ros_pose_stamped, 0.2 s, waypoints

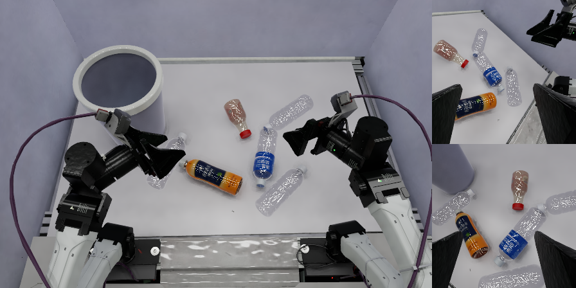R 257 -178 279, 79 56 -25, 48 -82 -30, 86. L 187 147 332, 63 -78 0, -70 -57 44, 86. Camera -168 46 964, 49 -1 -87, -1 -100 0
right_pose: {position: {x: 0.2574, y: -0.1776, z: 0.2788}, orientation: {x: -0.781, y: -0.117, z: -0.549, w: 0.274}}
right_gripper: {position: 0.0862}
left_pose: {position: {x: 0.1875, y: 0.1473, z: 0.3321}, orientation: {x: 0.691, y: -0.153, z: 0.554, w: 0.439}}
left_gripper: {position: 0.0862}

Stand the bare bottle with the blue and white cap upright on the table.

right_pose: {position: {x: 0.2713, y: -0.1730, z: 0.2722}, orientation: {x: -0.795, y: -0.235, z: -0.518, w: 0.211}}
